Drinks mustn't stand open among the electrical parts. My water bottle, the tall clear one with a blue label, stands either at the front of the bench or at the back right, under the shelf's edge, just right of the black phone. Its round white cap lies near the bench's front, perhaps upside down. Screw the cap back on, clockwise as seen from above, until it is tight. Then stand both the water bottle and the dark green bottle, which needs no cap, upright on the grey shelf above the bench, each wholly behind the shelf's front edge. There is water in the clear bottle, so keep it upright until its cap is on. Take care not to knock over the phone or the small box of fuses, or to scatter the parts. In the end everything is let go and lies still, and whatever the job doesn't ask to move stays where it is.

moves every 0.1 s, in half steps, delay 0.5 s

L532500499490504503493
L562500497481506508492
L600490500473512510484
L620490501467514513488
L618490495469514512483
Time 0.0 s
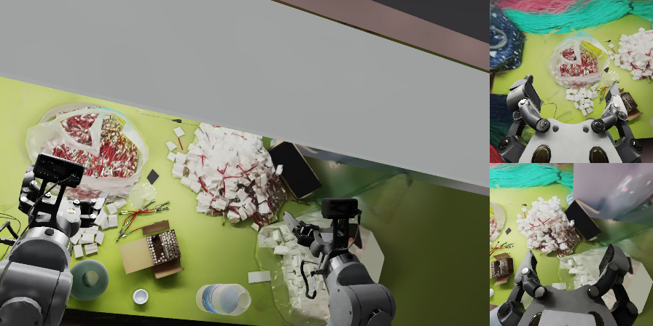C564 R623724293494559580600499508121e627718169 L500719298514560579598501482121e485714179

L605496482469514510489
L556534445460514527483e288290715
L526554426454510534488e385300676
L509558409458508531483e453344618
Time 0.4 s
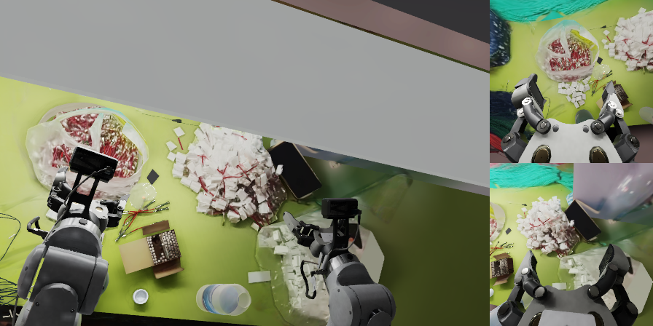C564 R623724293494559580600499508121e627718169 L517721296513577563597504475104e481710194

L512548403468512525489e496400575
L517550386471514518484
L514552376471514514489
L514556369469514512485
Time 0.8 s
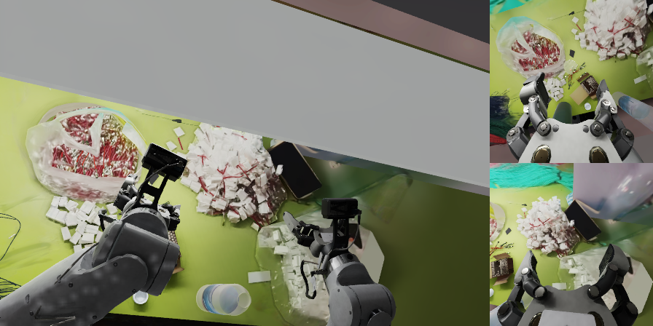C564 R623724293494559580600499508121e627718169 L539723287516590542593500464083e462691223

L510554373471512512490
L508564399477510510490
L506574421483506507495
L503566456490500505500
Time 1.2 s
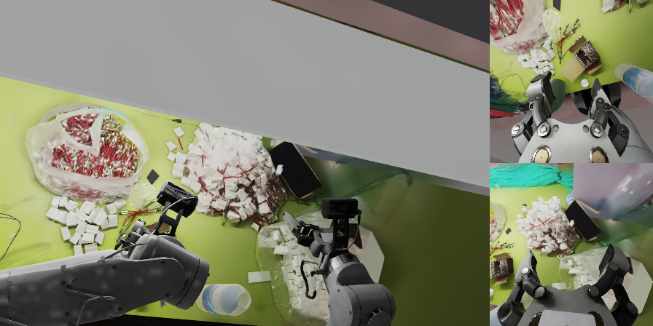C564 R623724293494559580600499508121e627718169 L541734264505598518590503457064e459675236

L501552482
L500528498
L500510496
Le502494506
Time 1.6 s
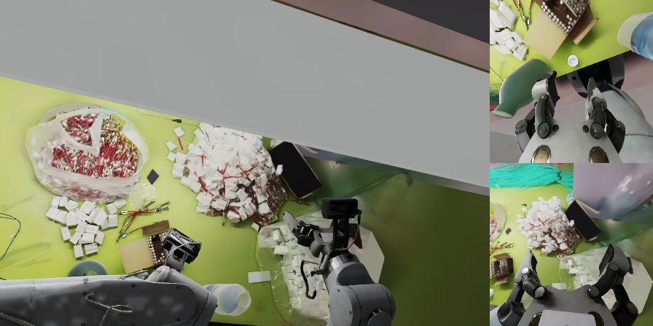C564 R623724293494559580600499508121e627718169 L543746243500600502587501450051e463678237

hold
hold
hold
hold
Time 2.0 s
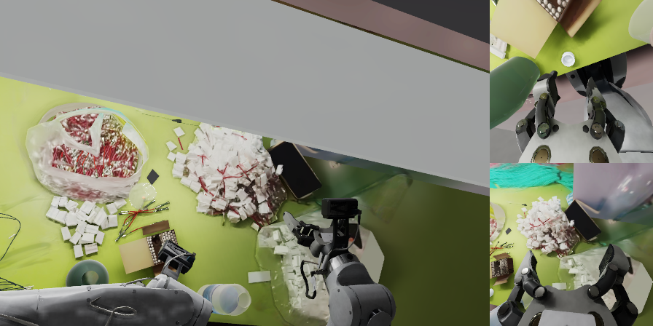C564 R623724293494559580600499508121e627718169 L543753241499600500587501451051e464683234

L499522508
L495546516
L493552513
L495544508e506506500
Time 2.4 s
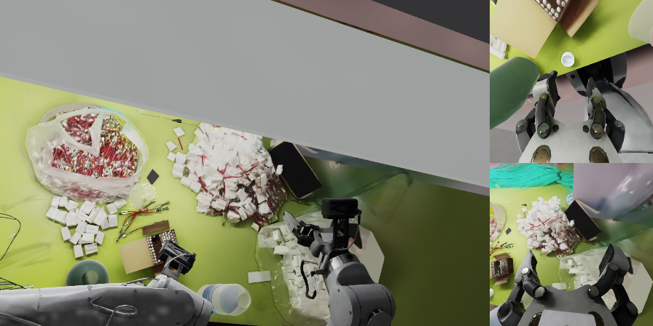C564 R623724293494559580600499508121e627718169 L543753241499600500587501450051e464683234

L498538504498500500495e506502502
L496536504500502502495
L498530500
L498526496
L498514498
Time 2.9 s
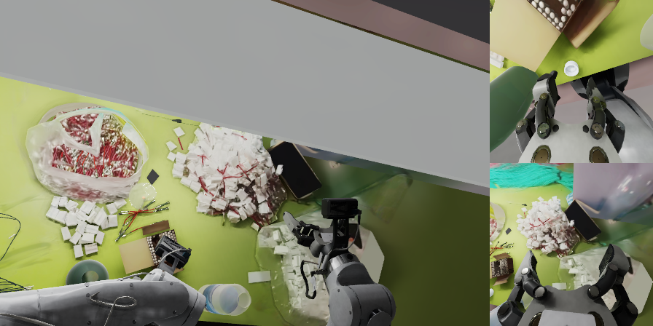C564 R623724293494559580600499508121e627718169 L542762244499600500587501451051e465685233

L500506498
L500502498500500500460
L500502498500500500460
L500502498500500500467
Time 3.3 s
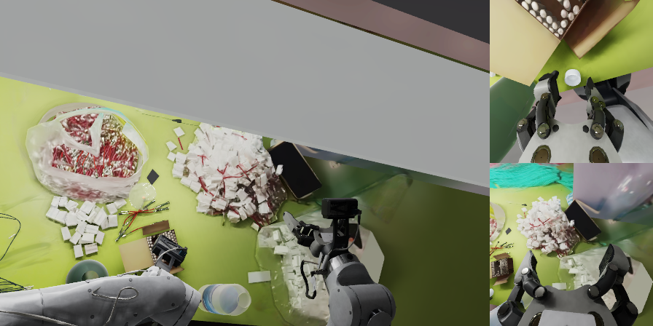C564 R623724293494559580600499508121e627718169 L542767245498600500587502450047e466686232

L500502498500500500472
L500502498500500500472
L500502498500500500472
hold
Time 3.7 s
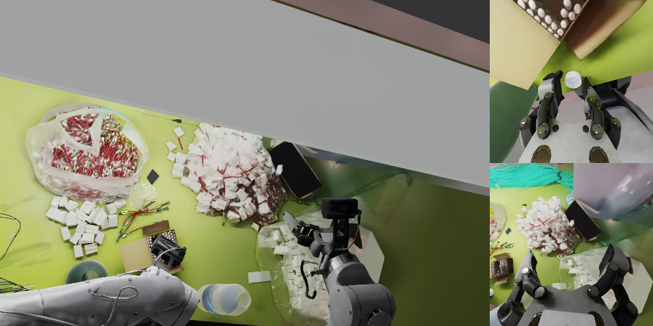C564 R623724293494559580600499508121e627718169 L542768245498600500587502450029e466687232

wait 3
R491492493493494511495 L500470498
R481486483485488519495 L500440498
R478468480482482527490 L511414515511508485490
R472462476479476536493 L520404523522514472490
R476460478477478536490e556486550 L528398524529518462490
R476464478477478536493e587474539 L536396527537524455490
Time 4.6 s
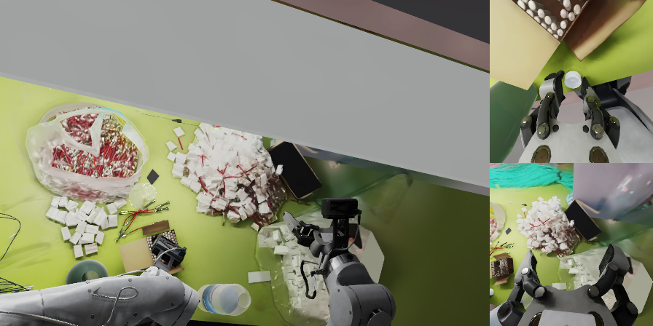C564 R621724292490562578599503510120e628718171 L542767244498600500587502450029e464685232

R480466475475476534489 L536398527538524453490
R482468475473476534493 L534398525536524451490
R478466478471474536489e601444530 L534398523536524451490
R476466476469472539492e589442533 L532398526536524451490
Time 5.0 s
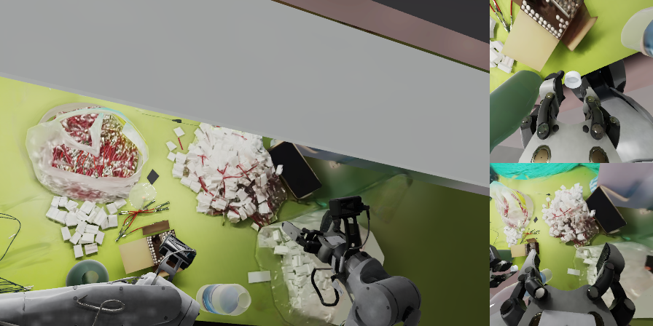C564 R613718286461567563592532523109e633717178 L546748247516598512581494442029e456681230

R478466478467472539487 L532400524536524453490e455484443
R474464480465470543491 L528402528536522453490e466488451
R470460480465470545486e552442546 L530402526536522453490
R471462482465470545491 L528404530538522453490
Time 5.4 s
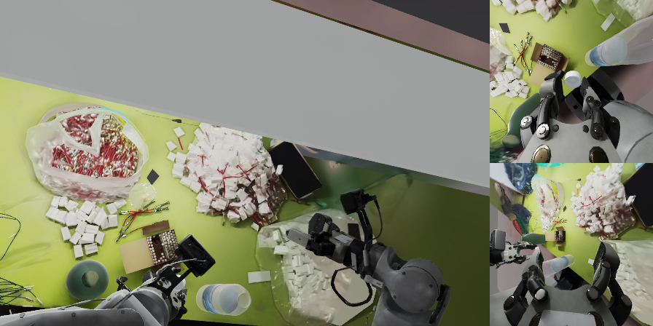C564 R605710280431561539572562531096e650709185 L555727253554578531564486424029e443676220

R471462482465468545487 L526416526533520459490
R466460481463468545491e533428560 L520432525527516466490
R467470483469474535489 L518450519520512476490
R467480487476478528493 L511468515513506485490
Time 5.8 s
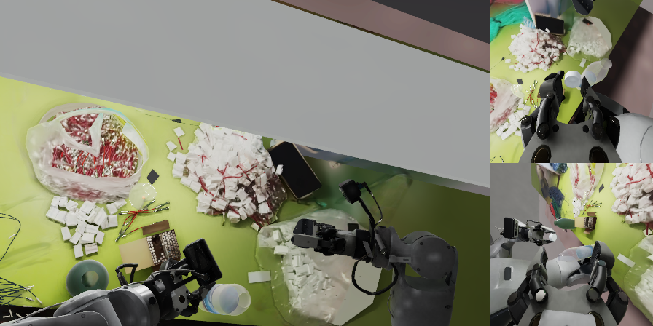C564 R597701274408538508539589525081e662699193 L563705257583543534543489410029e436674211

R457484483485484519495 L505480508507502491490
R455496486491490507500 L500492504
R455490486496496504500
R455492486
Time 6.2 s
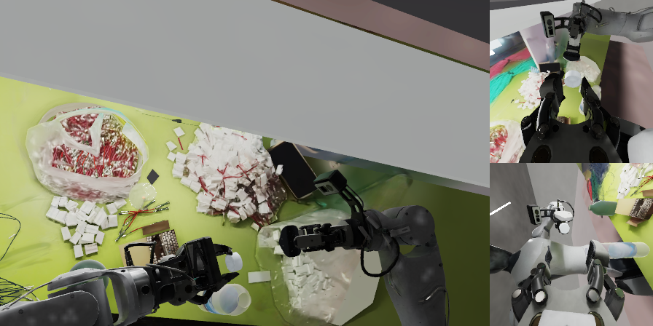C564 R590692270402504481503600506066e668688203 L568690260595513528529498404029e436674211

R475498488
R491502493
R498504498
hold
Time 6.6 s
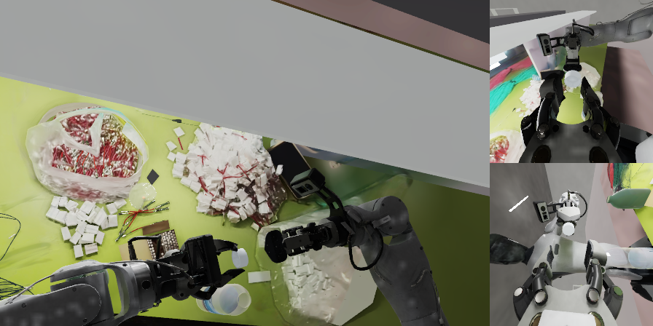C564 R581689267404492474493600499061e668684208 L569688261596509528528500404029e437675211

hold
hold
hold
hold
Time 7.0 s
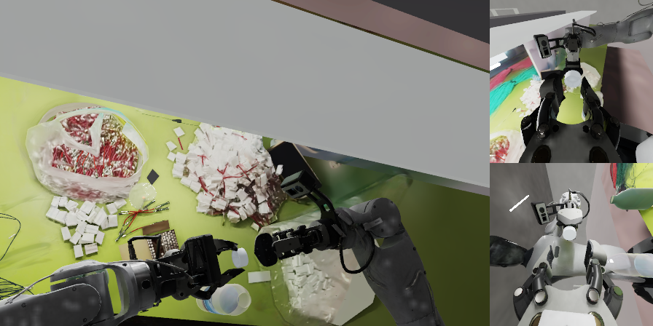C564 R578689265404493474493600499061e667685208 L569688261596509528528500404029e437675211

R477498494500500500491
R455496487500500500491
R452494482500498502490
R459494485500498502495
R469496490498498500495
R475496490
R486498495
R496500498e504492504
R500500500500500500460e506490504
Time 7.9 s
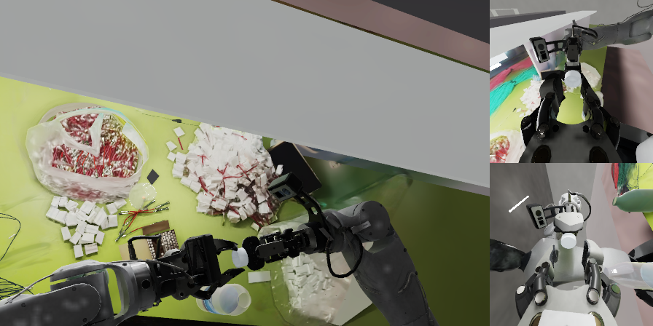C564 R569689263404492474492600499049e666686209 L569688261596509528528500404029e437675211

R502498502502502500460
R502500502502502500467
R502500502502500500470
R502500502500500500470
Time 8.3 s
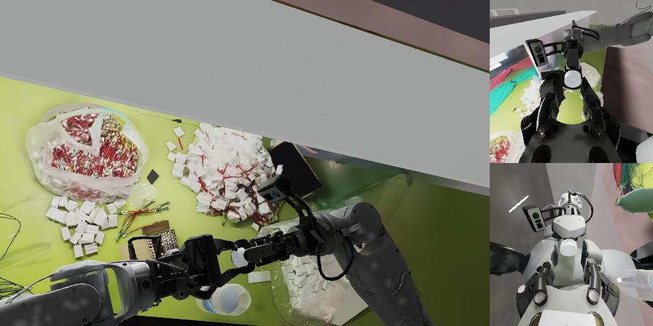C564 R566688262404492473492600497047e665686209 L569688261596509528528500404029e437675211

R502500502500500500470
hold
hold
hold
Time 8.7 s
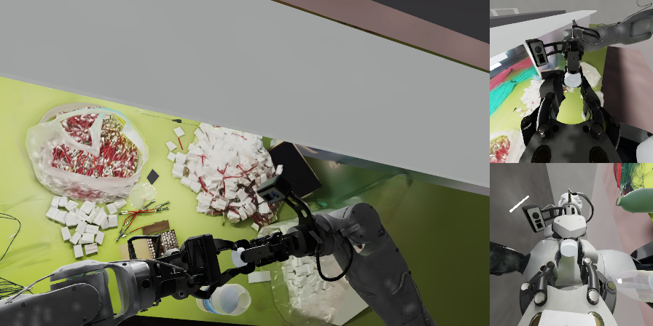C564 R566688262404492473492600498031e666686210 L569688262596509528528500404029e437675211

hold
L500500500500500500528
L500500500500500500528
L500500500500500500524
L500502500498500502506
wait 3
L469498492
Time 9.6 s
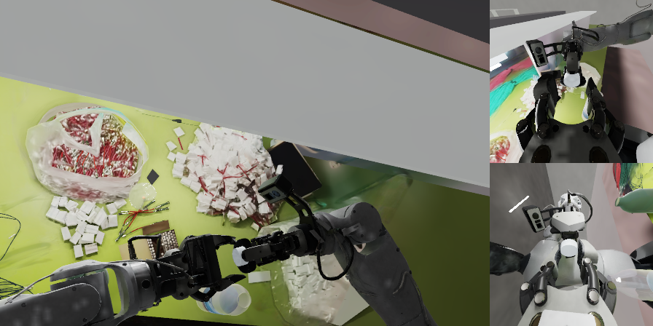C564 R566688262404492474492600498031e666686210 L569688261596509528528500404055e437675211

L441496485
L438522475500500500507
L447548466500498502507
R502502498506496498490 L477590458496496504519
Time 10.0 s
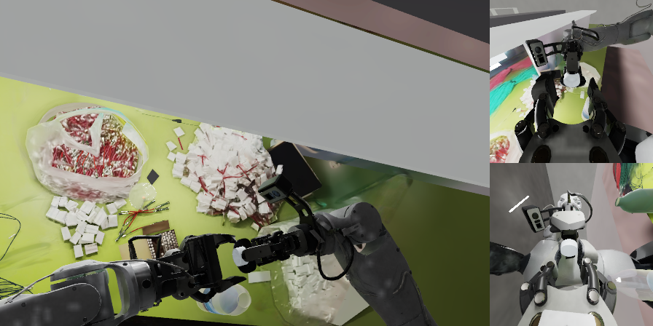C564 R566688262404492474492600498031e666686210 L569688261596509528528500404055e435673210

R502504496511492493490 L504616454496496504515
R506506494521486488490e498474526 L518630448494496502523
R509508489529478486490e497468534 L520630450494496502516
R513510487540472479490 L520630448494496502524e532570473
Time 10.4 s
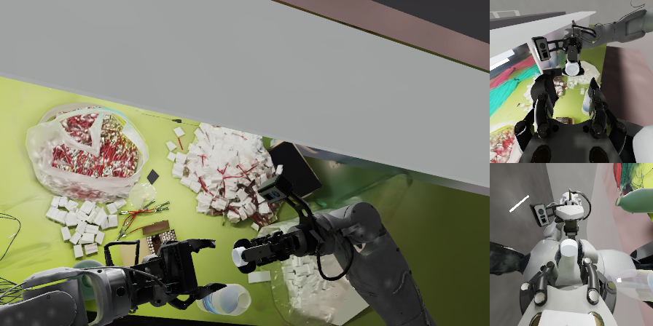C564 R566688262404492473492600498031e666685210 L558691257596509528528502404061e431669204

R511510487548466476490 L520628448494494502516e538572467
R511508485550464474490 L516616455494494502520
R511508485550464474490 L515602459494496502512
R519510484552462472490e505380544 L512574471496498502511
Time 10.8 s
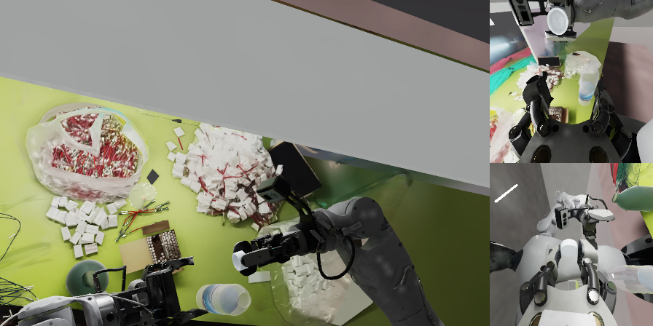C564 R567690259407503462499599511031e665681215 L559714249594511532532502405089e433676200

R521510486552462472490 L508552477498500502506
R517510485552464472490 L505524490
R515508481550462472490 L504508494
R515508481550462474490e491432513
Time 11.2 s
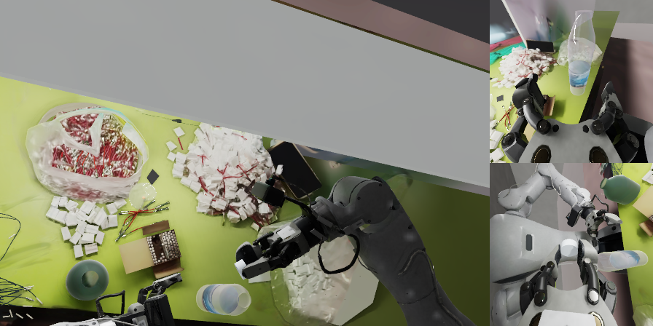C564 R569693255423534447508588546031e663670223 L563737240593514535536501407114e439687196

R515510483550460474490
R515508483550460474490
R513508481550460474490
R513508481550462476490e490436501
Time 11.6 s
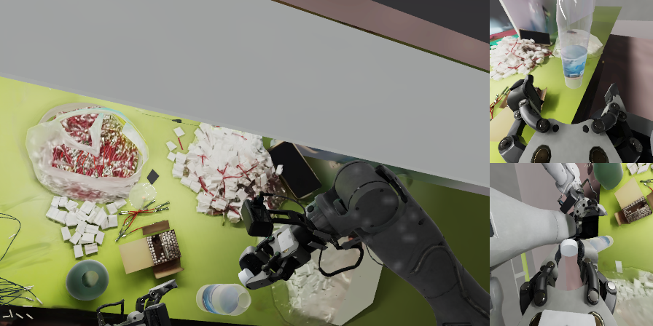C564 R573696251448567448506564577031e663653229 L563744238592515535536501407120e442691195

R513508481548462476490e486430499
R515506485542466477490
R509504485536472479490
R507504489527480486490
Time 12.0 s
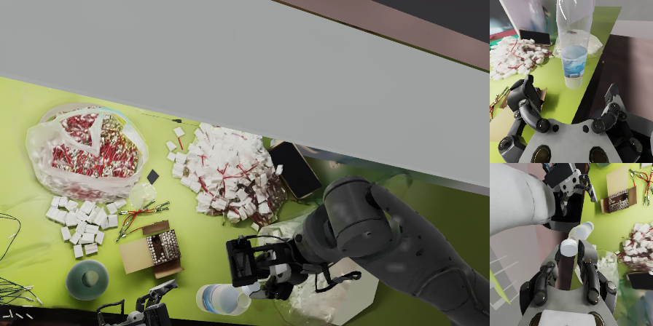C564 R576698248475591467491532594031e661641231 L564744238592515535536501407120e442691195

R503504492517486491490e487452493
R504502496508494495490e491458493
R504498502
hold
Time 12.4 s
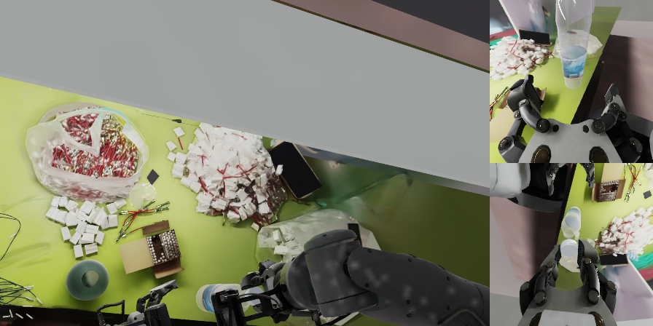C564 R579700245496600493472505596031e659632231 L564744238592515535536501407120e442691195

hold
hold
L531506510500500500488
L560512521500500500488
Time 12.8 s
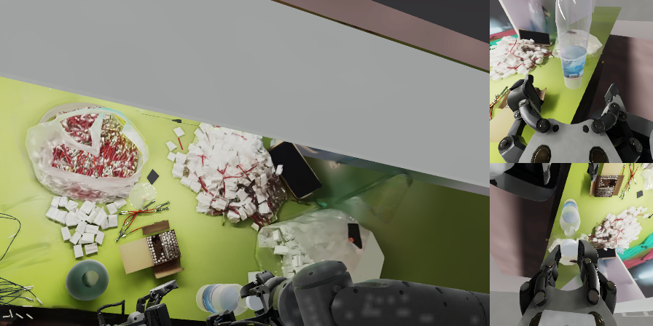C564 R579701243500600501466499594031e657626230 L564744238592515535536501407120e442691195

L579512530500500498479
L581514532500498498485
L566508525500500500487
L548504520502500500494
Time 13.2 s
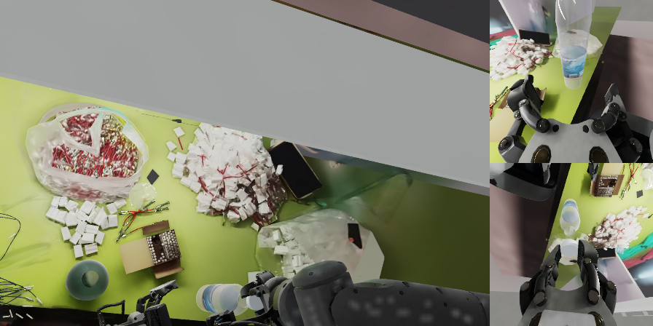C564 R579701243500600501466499594031e657626230 L566745238592515535536500407116e445693196

L523502514502500500460
L507502508500500500460
L498502504500500500460
L498502504500500500460
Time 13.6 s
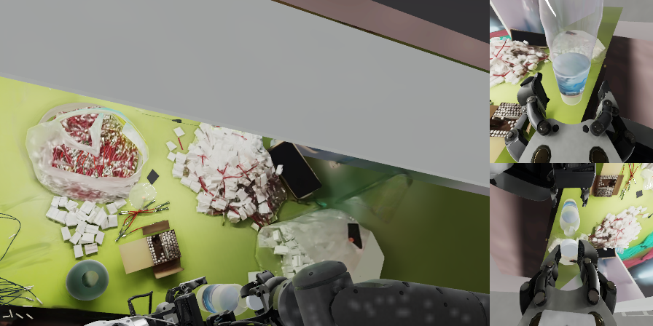C564 R579701243500600501466499594031e657626230 L581747243592515535536500407094e455701199

L498502504500500500460
L498502502500500500460
hold
hold
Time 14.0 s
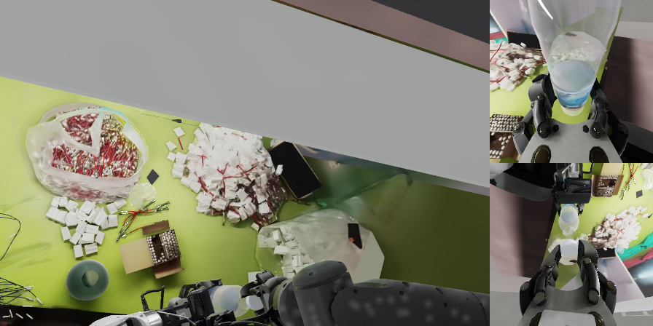C564 R579701244500600501466499594031e657626230 L584747244592514535536500407065e458703200

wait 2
R500522500
R500544500
R501548492
R501542490e490484501
R501534492e488472499
R506528500
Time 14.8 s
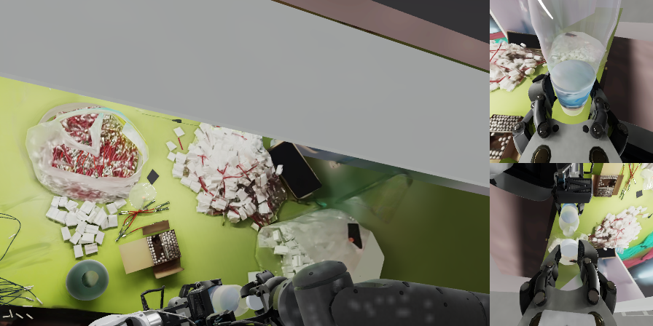C564 R579702245500600502466498594031e656626231 L584747244593514535536500407065e458703200

R502524498
R500524498
R502516498e494490500
R504514496e494490500 L502498498
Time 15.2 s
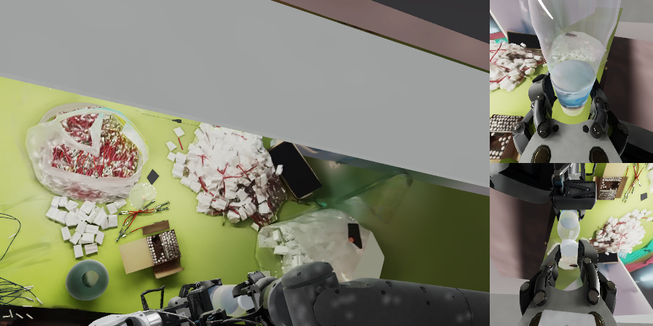C564 R579711244499600501466499594031e655627232 L584747244592514535536500407065e458703200

R506514496498522498490 L502496498
R506514494498544498490 L502498498
R506514494498572498490 L502498498
R505514492496592498490
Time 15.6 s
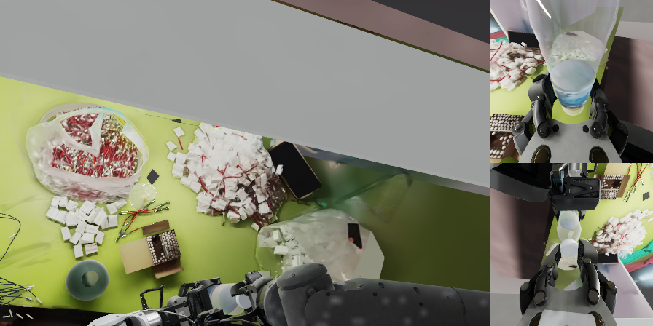C564 R578713244499600502466498594031e654626232 L584748245592514536536500407065e458703200

R505514492496596498490
R505514492496596498490
R503512492496596500490
R503512492496596500490
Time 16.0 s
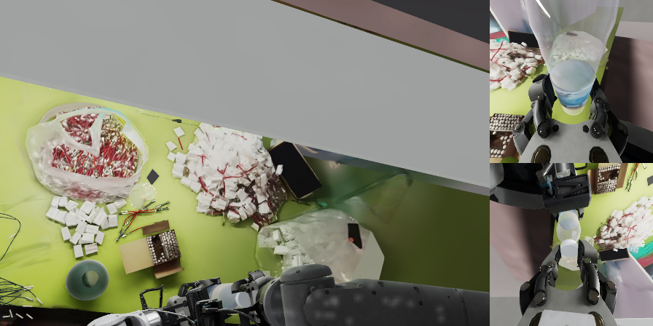C564 R578713245499600503498497600031e654625232 L584748245592514536536500407065e458703200

R503512492496596500490
R501512490496594500490
R501510492498570500490
R510506497500566494490e436374475
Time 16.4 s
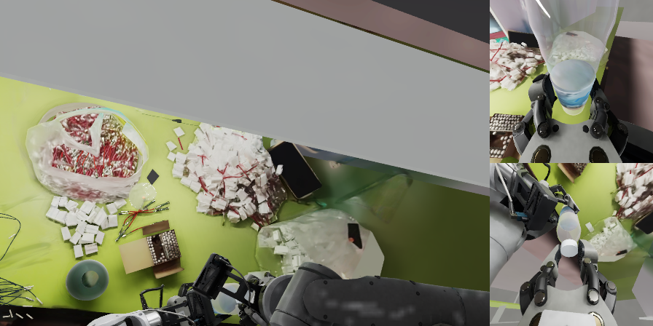C564 R579713245500600502565498576031e654625232 L584748245592514536536500407064e458703200

R512502499500548494490e444400474 L504500500
R512498499500528494490e456426477 L504500500
R510498499502506496520
R504500498500500498520
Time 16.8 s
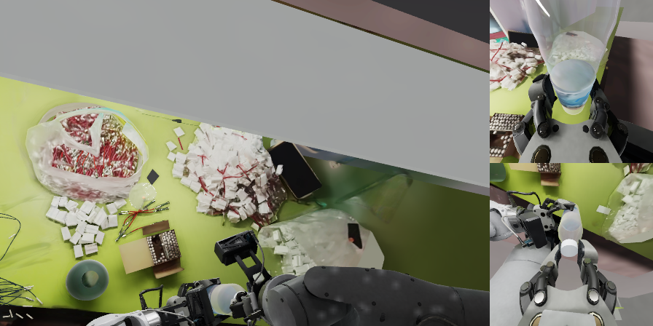C564 R578714245498600500595502530032e652622231 L583747245592514536536500407065e458703200

R500500498500500500516
hold
hold
hold
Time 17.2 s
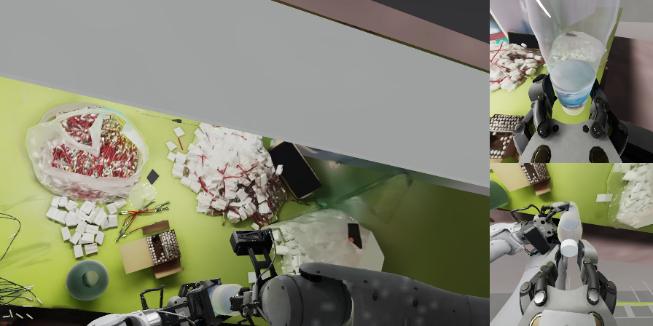C564 R580714245501600500600499509033e645608228 L584747245593514535536500407064e458703200

hold
R500500498500474500500
R500500500500448500500
R504500502500418498500
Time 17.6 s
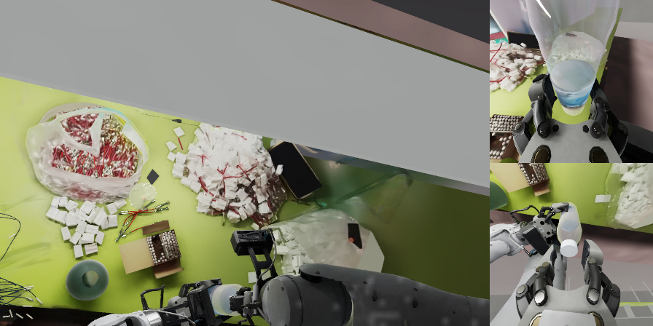C564 R580714245501600500600499509049e644607227 L584747245593514535536500407064e458703200

R504500502500396498500e471468488
R508500503502392498500
R506500504502392498500
R506500502502392498500
R504502500500392498500e517520511
R504502500500418498500e523526514
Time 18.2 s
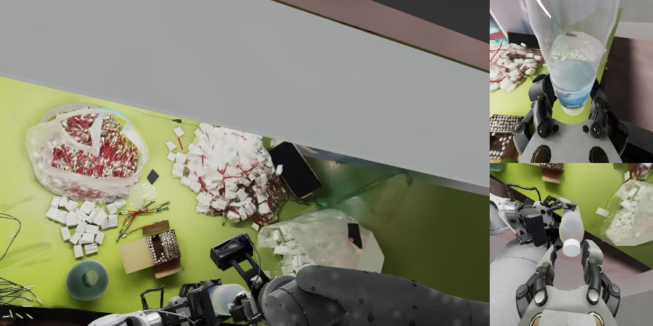C564 R579714244500600500577500563049e641603226 L584747245592514535536500407064e458703200

R496502496498446502500
R496500498500474502500
R498500498500494500500
hold
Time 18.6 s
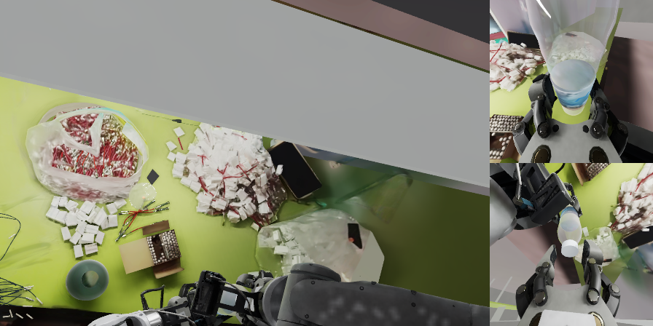C564 R579714244501600501506499600049e639601225 L584747245592514535536500407064e458703200

hold
hold
hold
R496498500
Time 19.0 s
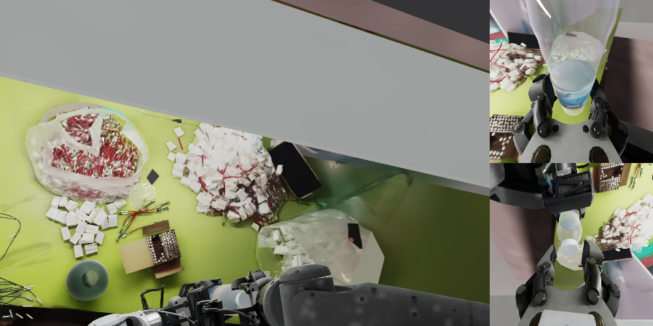C564 R579714244500600501482499598049e641603226 L584747245592514535536500407064e458703200

R496494502
R496496504500500500460
R498498504500500500460
R500500502500500500464
R500500500500500500470
R500500500500500500470
R500500500500500500470
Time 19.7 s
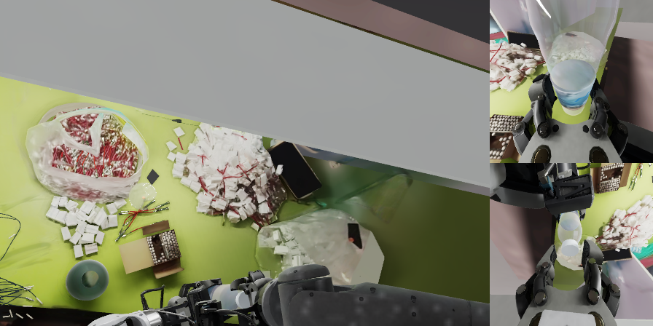C564 R578713244500600501482499598037e641603226 L584747245592514535536500407064e458703200

R500500500500520500490
R500502500500542500490
R500502502500564500490
R502502500500582500490
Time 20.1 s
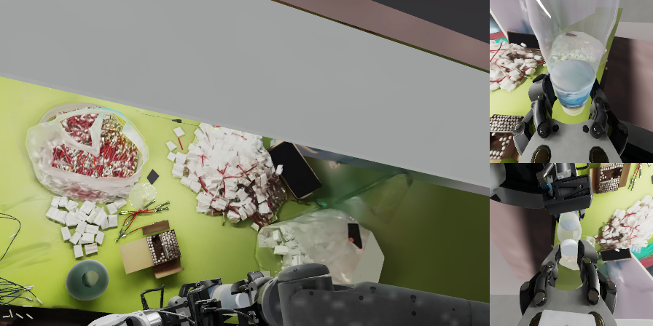C564 R578713244500600501482499598031e641603226 L584747245592514535536500407064e458703200

R502502500500586500490e521524510
R500500500500586500490e529536514
R498502496498588502490
R498502498498588502490
R498502498500586502490
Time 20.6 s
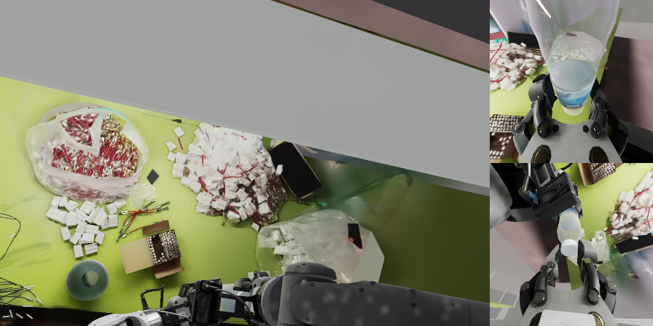C564 R578713245501600501528499596031e642604227 L584747245592514535536500407064e458703200

R498502498500586502490
R498502496498566502490
R498502494496544502490e479464490
R502494496500522498490e471450482
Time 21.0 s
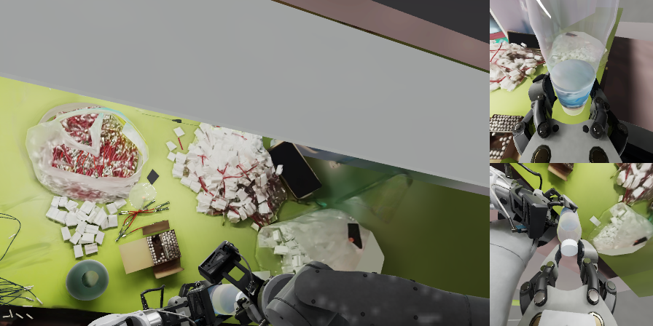C564 R579713245501600501581499558031e646610228 L584747245592514535536500407064e458703200

R504486496
R502488496
R500494498e493486492 L498504502
R500496498e494488494 L496506502
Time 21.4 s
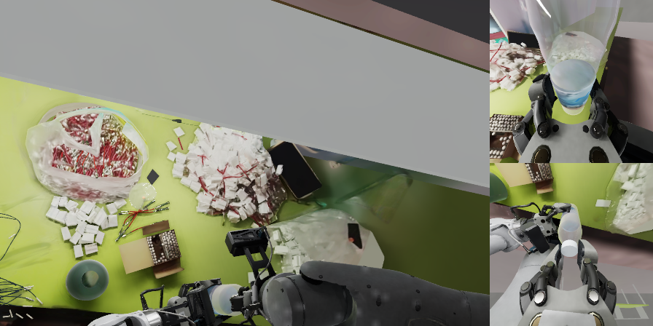C564 R579713246500600500599500511031e648613229 L584747245592514535536500407064e458703200

R500496498 L496506502
L496508502
L496508502
L496508502
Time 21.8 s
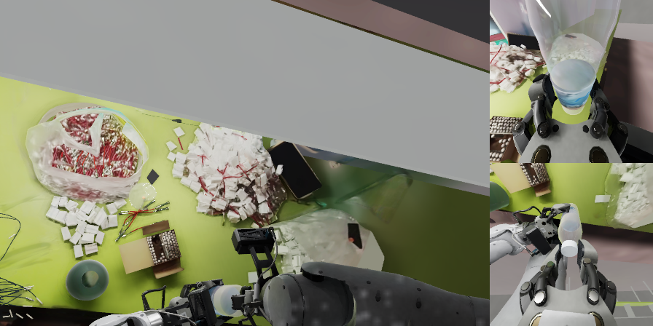C564 R580712245501600500600499509031e645607227 L585746244593513535535500406064e459703200

L496508502
L494508502
L494510502
L494510502
L494510502
L494510502
R500500500498500500520 L494510502
R500500500498500500520 L494510502
